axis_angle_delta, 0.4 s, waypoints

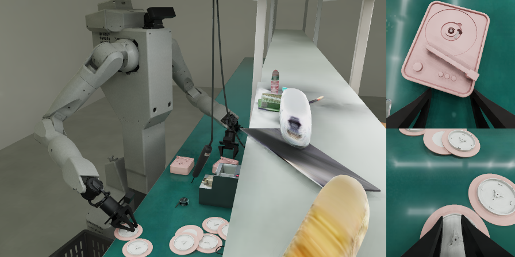R 426 -537 22, 72 26 -65, 35 -94 2, 27. L 435 166 27, 19 -54 -82, -94 -35 1, 58. Camera 1204 -1276 796, -53 77 -34, 82 57 0

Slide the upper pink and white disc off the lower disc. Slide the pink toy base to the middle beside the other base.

right position: -1.1 -0.1 -1.1; rotation: 0.08 0.98 -0.17 1.4; gripper: 2.8
left position: -0.1 0.5 0.2; rotation: 0.91 0.42 -0.05 0.3; gripper: 5.7
